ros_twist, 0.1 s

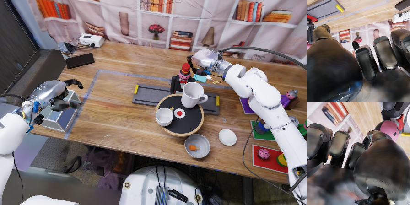R 642 -39 254, 20 47 -86, -80 -43 -42, 0, tips 48 -164 229, 47 -169 229, 36 -145 142, 59 -145 137, 72 -151 118. L 403 383 271, 38 -40 -83, 91 31 27, 59, tips -50 140 227, -49 210 224, -21 160 127, 2 159 126, 18 171 111. Camera 30 28 884, 54 9 -84, 16 -99 0

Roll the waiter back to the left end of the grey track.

right_twist: {linear: {x: -0.003, y: 0.161, z: -0.001}, angular: {x: 0.00, y: 0.00, z: 0.00}}
right_gripper: {position: 0.000}
right_thumb: {thumb_x: 0.000, thumb_y: 0.000, thumb_z: 0.000}
right_index: {index_x: 0.000, index_y: 0.000, index_z: 0.000}
right_middle: {middle_x: 0.000, middle_y: 0.000, middle_z: 0.000}
right_ring: {ring_x: 0.000, ring_y: 0.000, ring_z: 0.000}
right_little: {little_x: 0.000, little_y: 0.000, little_z: 0.000}
left_twist: {linear: {x: 0.000, y: 0.000, z: 0.000}, angular: {x: 0.00, y: 0.00, z: 0.00}}
left_gripper: {position: 0.060}
left_thumb: {thumb_x: 0.000, thumb_y: 0.000, thumb_z: 0.000}
left_index: {index_x: 0.000, index_y: 0.000, index_z: 0.000}
left_middle: {middle_x: 0.000, middle_y: 0.000, middle_z: 0.000}
left_ring: {ring_x: 0.000, ring_y: 0.000, ring_z: 0.000}
left_little: {little_x: 0.000, little_y: 0.000, little_z: 0.000}
